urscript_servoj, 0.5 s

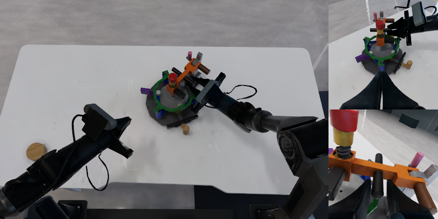R joints 17 114 -46 -34 -51 -3, 420 -72 117, 68 69 -25, 73 -62 29, 20. L joints -43 53 -34 16 17 -18, 231 116 237, 67 -52 -53, -61 -79 0, 0. Camera 2 1 852, 40 2 -92, 2 -100 -1
servoj([0.2990, 1.9863, -0.8099, -0.6013, -0.8922, -0.0506]) # right
rq_move(205) # right
servoj([-0.7582, 0.9266, -0.5857, 0.2812, 0.2915, -0.3092]) # left
rq_move(255) # left

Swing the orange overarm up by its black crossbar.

servoj([0.3005, 1.9863, -0.8068, -0.6052, -0.8946, -0.0506]) # right
rq_move(231) # right
